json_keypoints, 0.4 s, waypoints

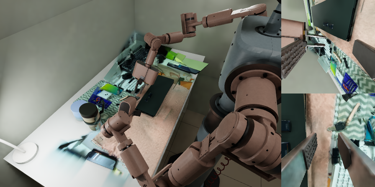R 514 -62 57, 20 29 -93, 98 -1 21, 35. L 447 111 117, 10 -87 -47, 3 48 -88, 82. Camera 137 677 822, 32 -65 -69, -90 -44 0
{"right": {"points": [490.0, -96.9, 169.6, 487.6, -61.7, 51.7, 540.9, -62.1, 63.2]}, "left": {"points": [434.6, 215.9, 173.7, 448.5, 135.3, 72.2, 445.7, 86.6, 161.8]}}

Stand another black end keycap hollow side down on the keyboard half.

{"right": {"points": [551.6, -100.9, 146.5, 550.4, -68.8, 27.7, 603.6, -69.4, 39.5]}, "left": {"points": [434.4, 215.9, 173.6, 448.2, 135.2, 72.3, 445.5, 86.7, 161.6]}}
